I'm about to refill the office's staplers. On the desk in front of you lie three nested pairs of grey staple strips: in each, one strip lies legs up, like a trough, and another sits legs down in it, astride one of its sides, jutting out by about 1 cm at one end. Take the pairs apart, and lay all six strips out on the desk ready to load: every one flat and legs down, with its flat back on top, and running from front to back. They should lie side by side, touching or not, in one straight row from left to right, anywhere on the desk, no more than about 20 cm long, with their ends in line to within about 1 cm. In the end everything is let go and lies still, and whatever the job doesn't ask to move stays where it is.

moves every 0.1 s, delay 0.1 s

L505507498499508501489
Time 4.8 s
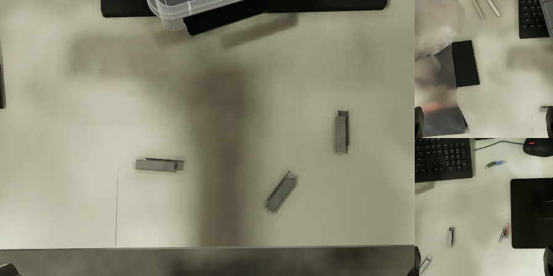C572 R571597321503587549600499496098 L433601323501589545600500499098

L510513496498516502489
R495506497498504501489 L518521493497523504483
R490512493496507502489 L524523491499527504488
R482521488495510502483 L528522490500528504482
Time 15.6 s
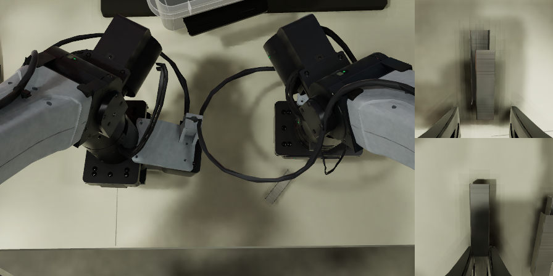C572 R532674310504599517600496499013 L477674301516599498493499400041

R497501500499499503500
R497501500499499503500
R497501500499499503500
R497501500499499503500
R497501500499499503500
R497501500499499503500
R497501500499499503514 L500500500500500500468
R497501500499499503514 L500500500500500500468
R497501499499499503508 L500500500500500500486
R500500500500500500500
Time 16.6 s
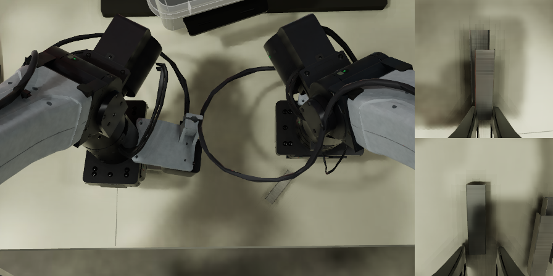C572 R533674310505598517600495498026 L477674301516599498493499400013

R500500500
R500499500
R501498500 L500500500500500500514
R500497500
R500497500 L500500500500500500495
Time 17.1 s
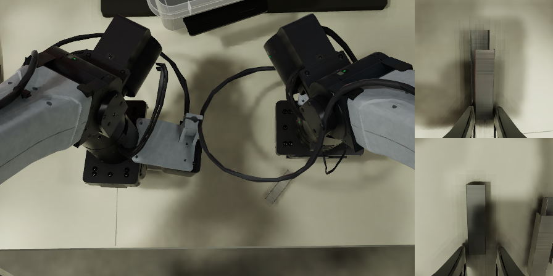C572 R533674310505598517600495498026 L477674301516599498493499400022

R500497501 L500500500500500500487
R500497502 L500500500500500500493
R500497502
R500497501
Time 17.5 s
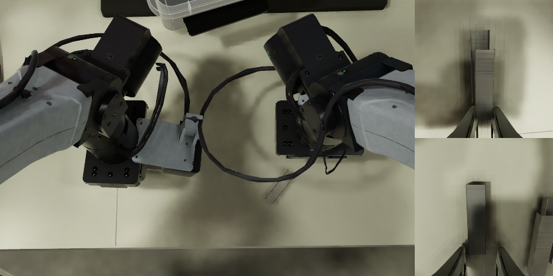C572 R533674310505598517600495498026 L477674301516599498493499400014

R498492503503500502500 L501495502502500499495
R497487505505500503500 L502490504504500498495
R497481507507500504500 L504484507507500496500
R496476509509500505500 L505479509510500495505
R501468504506501505500 L506478508508493496500
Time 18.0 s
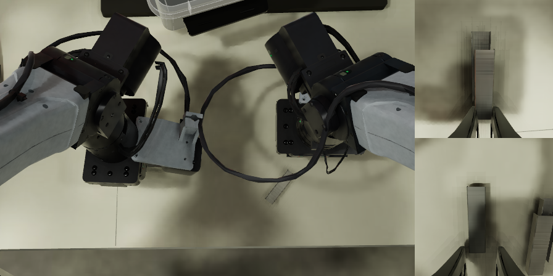C572 R533672311504598519600496498026 L477673302517599501493502400013

R506463499501502503500 L506480506505485497500
R514463494500503504500 L505483505501478498500
R518464497503503506500 L504484505500474498500
R512473498504501506500 L503485507501479499500
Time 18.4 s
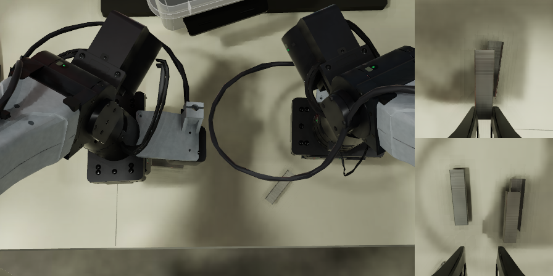C572 R538665307506598516600495494026 L478669303519598507504506400013

R507484499502499506514 L505484509501478499500
R506494496500499505514 L507482510502476499500
R504501497500499505507 L509482513502473498500
R500506497501498504500 L509483513502471498500
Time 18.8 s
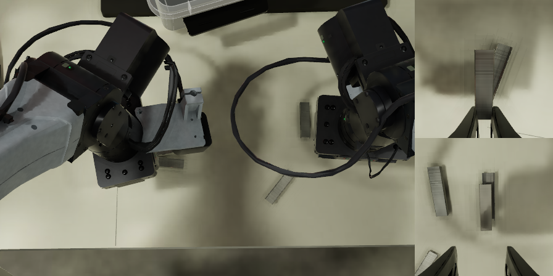C572 R543662306505599516600496491039 L479668303517598508524504403013

R497508497500498504500 L510484514502470499500
R496506500501498504500 L511485514501469499500
R496502500501499504500 L511487515501469499500
R496501499500499504500 L510489514501468499500
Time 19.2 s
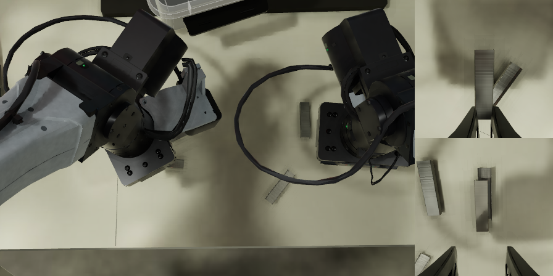C572 R543664305505599516600496492039 L482666305515598512548503413013

R496499500500499503500 L509491513501469499500
R496499500500499503500 L510491514501469499500
R496499500501499503500 L510493514501469499500
R496499501501499503500 L510493514501469499500
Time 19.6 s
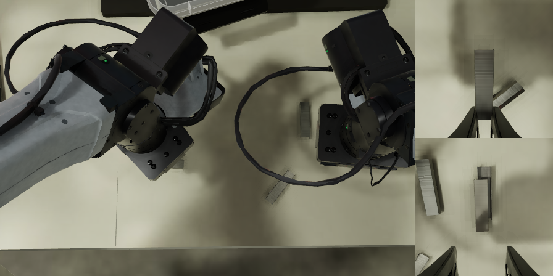C572 R543665305505599516600496492039 L485666306511599513570502429013

R497499500500499503500 L510495514501469499500
R498498500 L510495514502469499500
R499498501 L509497513502469499500
R499498501 L509497514502469499500
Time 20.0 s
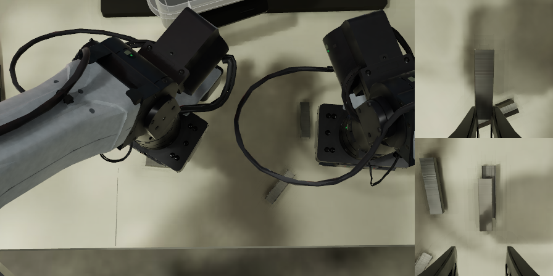C572 R543665304503599515600499492039 L487668307506599513587501451013

R500498501 L509499514502469499500
R500498501 L508499514503469499500
R500498501 L507501512503469499500
R500498501 L506501512504469499500
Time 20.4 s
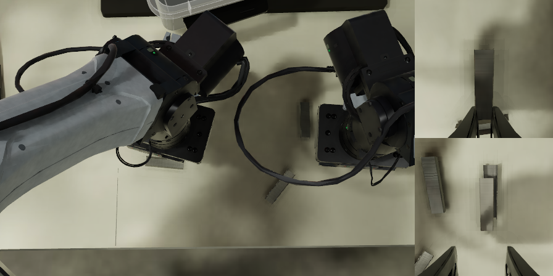C572 R542665304502599515600499493039 L488670308501599512597502476013

L506501512504477499500
L506500512505485499500
L506500512505492499500
L505498510504495499500
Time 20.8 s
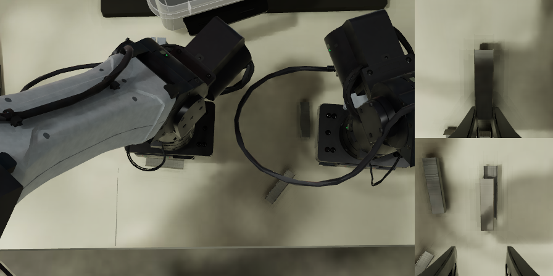C572 R542665304502599516600499493039 L489673309499599513600501496013

L502500508503497500507
L502501507503497500500
L501502506503498501500
L499502504502498501500
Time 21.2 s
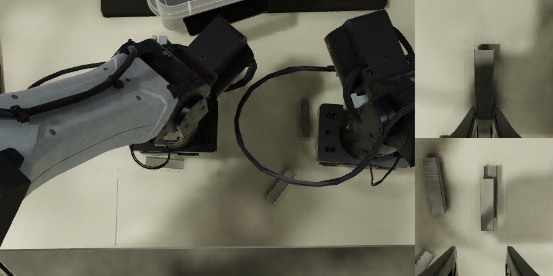C572 R542665304502599516600499493039 L490674310500599514600500498013

L498501503502498502500
L498501503502498502500
L498501502501498502500
L498500502501498502500
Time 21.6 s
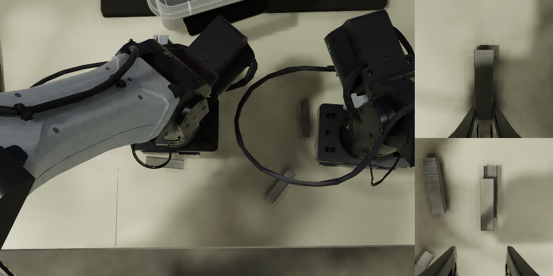C572 R542665304502599516600499493039 L490674311500599515600500498013

L498500502502498502500
L498499503
L499499502
hold
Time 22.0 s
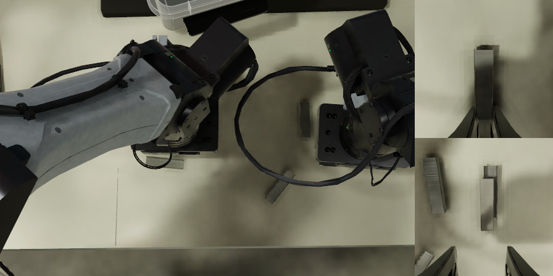C572 R542665304502599516600499493039 L490675311499599516600501499013

hold
hold
hold
R503507502 L501499500500500499514
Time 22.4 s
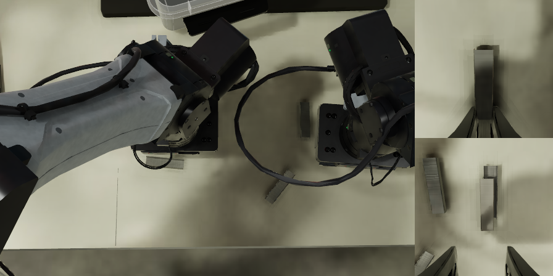C572 R542665304502599516600499493039 L490675311498599516600502500013

R505514504 L501499501500500499514
R505519503 L501500500500500499508
R504527494497499499500
R504528489495499498500 L502493502502500498500
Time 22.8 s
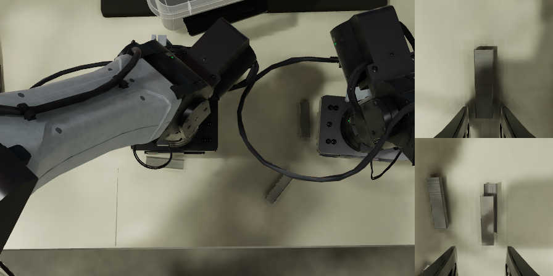C572 R543666308501598521600501491039 L489675311498599516600502500026

R504526489495499498500 L504486504504500496500
R503521491495499498500 L506480505505500494500
R503519491495499498500 L507475507507500493500
R503516491496499498500 L504476507506507494500
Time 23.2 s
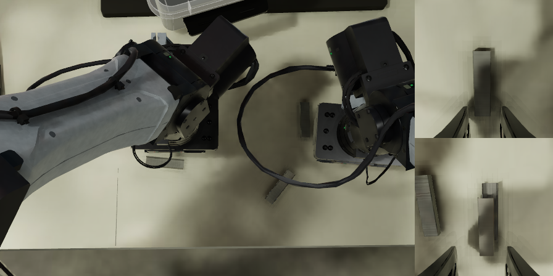C572 R543670308501598520600501492039 L490673312500598518600500500026

R503514490496499499500 L500481506505514495500
R503512490496499499500 L499484503503521497500
R503511491496499499500 L499486499502526498500
R503511492496499499500 L499489495502528498500
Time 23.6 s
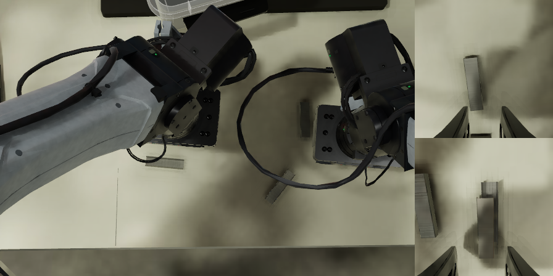C572 R543671307501598520600501492039 L491668313506597523599497487026

R503511492496499499500 L498490492501529498500
R502509493497499499500 L498491491501529498500
R501506495 L498491492502529498500
R500503498 L498492490502530498505
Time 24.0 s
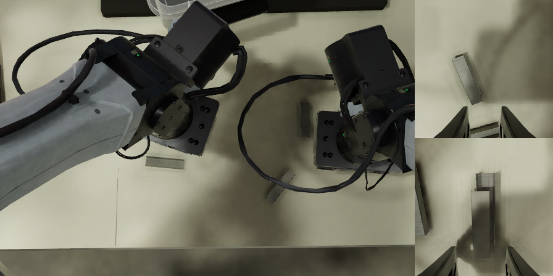C572 R544673306502598517600500492039 L491665312512597521592497461026

L497493489501530498505
L498494488501530498500
L497495486501529498500
L497496485501529497500
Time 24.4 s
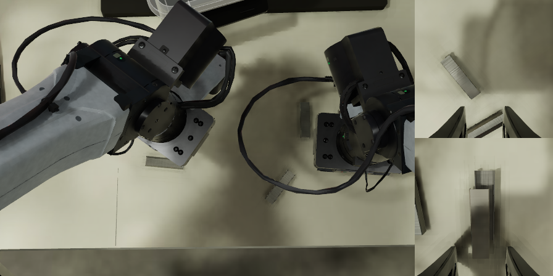C572 R544673305502599517600499493039 L491664310518597518578497438031

L496497486501529497500
L496498487501529497500
L497499486501530497500
L497500486501530497500
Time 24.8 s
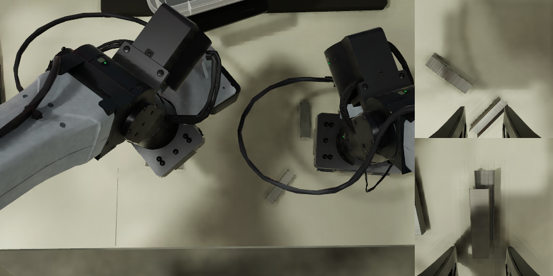C572 R544674305502599517600499493039 L490664307523596514559497419031

L498501486502530496500
L498502487502529496500
L498502488502529496500
L499503491502529495500
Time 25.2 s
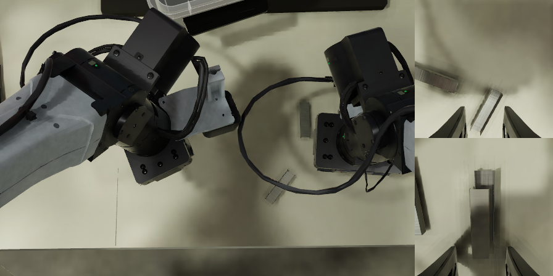C572 R544674305502599517600499493039 L489666304527596508534498406031

L499505491501530496500
L499508491501530496500
L500510491500530497500
L500511492499521497500
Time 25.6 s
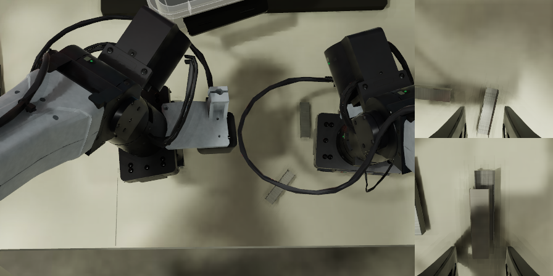C572 R544674305502599517600499493039 L489667303530595502508500400031

L500511494499513496500
L500510496499507496500
L500508496498504497500
L499508495497502497500
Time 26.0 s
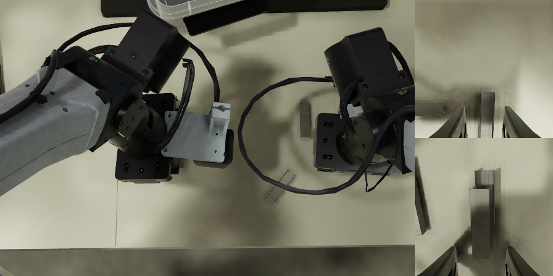C572 R544674305502599517600499493039 L489671302530595499494501400031

L500508496498501497500
L499508496498501497500
L499507495497501497500
L499506495497501497500
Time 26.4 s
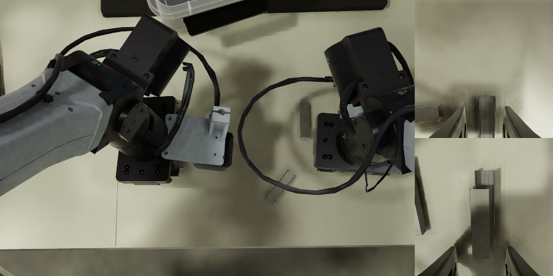C572 R544674305502599517600499493039 L489673302530595499493501400031

L500504496498501497500
L500503496498501497500
L499502496498500497500
L499502496497500497500
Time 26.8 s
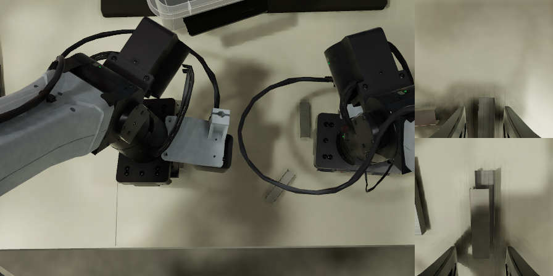C572 R544674305502599517600499493039 L489674302531595499493501400031

L499501496497500498500
L500501497498500497500
L500501497
L500500497
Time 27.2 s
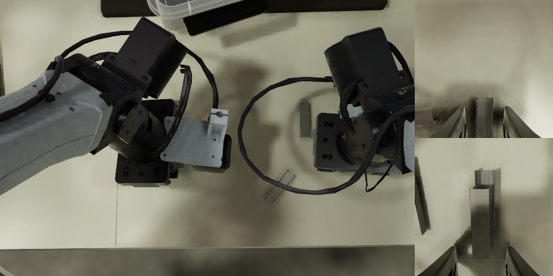C572 R544674305502599517600499493039 L489674301532595498493500400031

hold
hold
hold
hold
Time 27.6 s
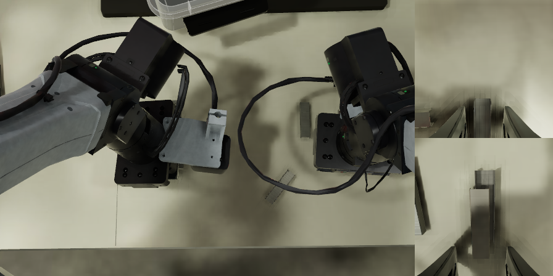C572 R544674305502599517600499493039 L489674301533594497493499400031

R500500500500500500469 L499500500500500500478
R500500500500500500469 L499500500500500500478
R500500500500500500486 L499500500500500501490
hold
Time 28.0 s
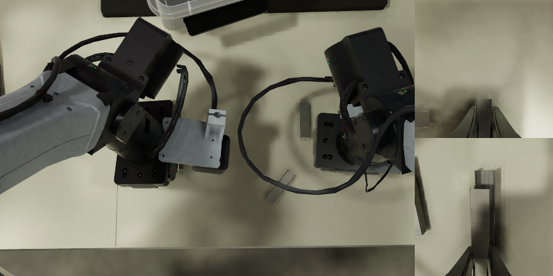C572 R544674305502599517600499493013 L489674301533594497493499400013

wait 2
R499494503503500501505 L501494503503500499505
R498488506506500502500 L503487505505500498500
R497482509509500503500 L504482507507500496500
R497477511511500504500 L505478509509500495500
R489474509506499502500 L505477509502496492500
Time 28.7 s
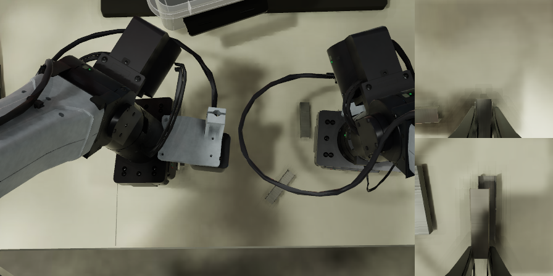C572 R543671307500598521600501493013 L490671302536593500493503400013

R482471506501498500500 L504476509494491489500
R469474510499498499500 L504478508487487487500
R460480516501499500500 L508476511486486484500
R472489512 L510480511491490487500
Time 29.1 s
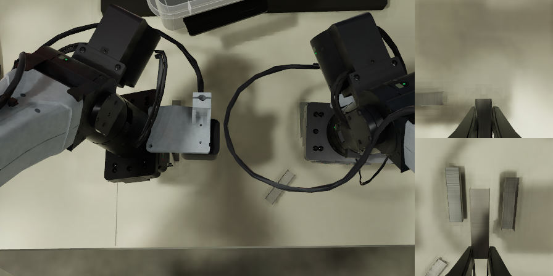C572 R537665307499598520600502498013 L488667302542591497502496400013

R474498510500502499500 L510481509489490486500
R471504512500502498500 L509479510487488485500
R473509511499500498500 L509475514486485483500
R482510511500500498500 L509473515485485481500
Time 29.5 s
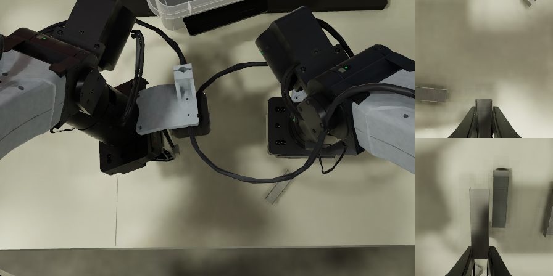C572 R527668308500599515600500500013 L488664303553585491513482403013

R491508511 L510471516485485481500
R493507511504501500500 L510471516485485481500
R495504509504501500507 L510470516485484481500
R499504505 L508470517485484481500
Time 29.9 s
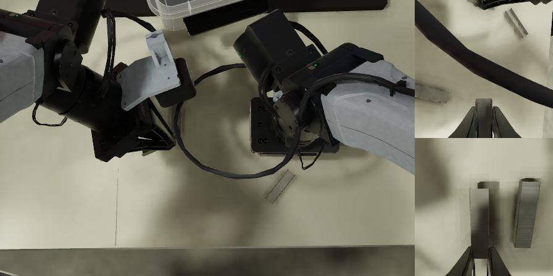C572 R524672310500599515600500500013 L489658305566574488524463410013

R501505501 L508470517484484481500
R502505500 L507470517484484481500
R502503500 L507470517484484481500
R502501501 L506470518484484481500
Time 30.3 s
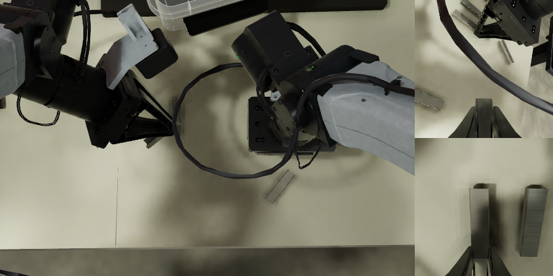C572 R524674311499599516600501500013 L489653308579561489532445423013

L506470518483484481500
L506471518483484481500
L505472517482484481500
L504473512480485481500
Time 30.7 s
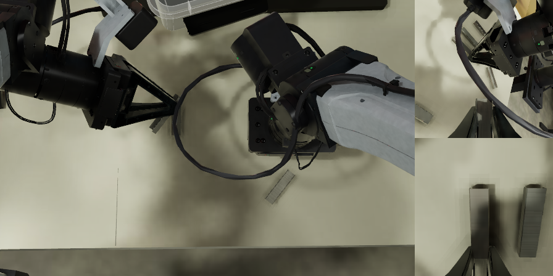C572 R524674311501599516600500499013 L490646313589546495533429438013

L503474508479485481500
L503471508479485481500
L502470507477485481500
L502471505473485481500
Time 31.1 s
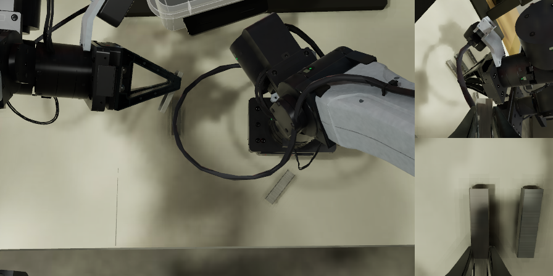C572 R524674311502599517600499499013 L491641318595530507529418450013

L502475503468486481500
L502478501464486481500
L503481502462487481500
L505484503461487481500
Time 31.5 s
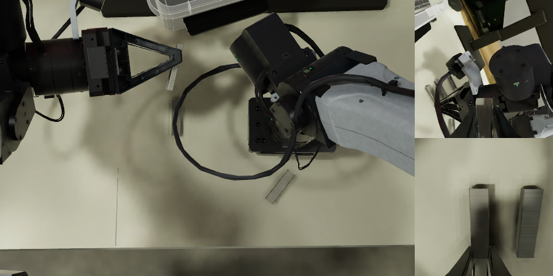C572 R524674311502599517600499499013 L492632321597512519519409462013

L509488505462486482500
L513494506463485482500
L515500506470488487500
L513503508478491492500
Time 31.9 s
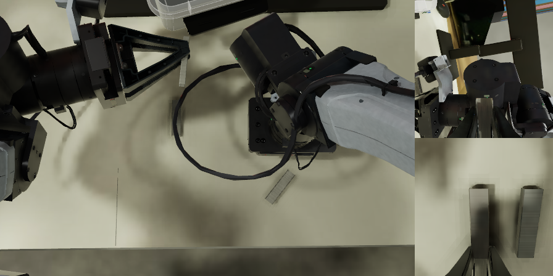C572 R524674311502599517600499499013 L495627319596502527505401488013

L512502508488493496500
L508500507494495498500
L507500505497496499500
L508499503499497499500
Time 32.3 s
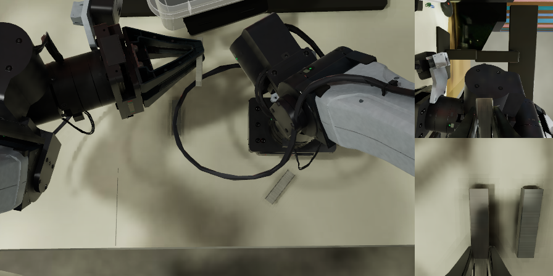C572 R524674311502599517600499499013 L498628320595502531501400502013

L510500502
L510500502
L509500502
L506500503
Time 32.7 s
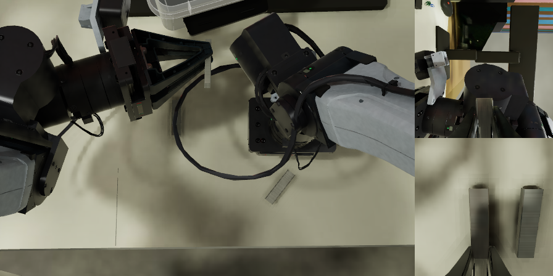C572 R524674311502599517600499499013 L500628320595502531501400502013

L504499503
L503499503
L503499503
L503499503
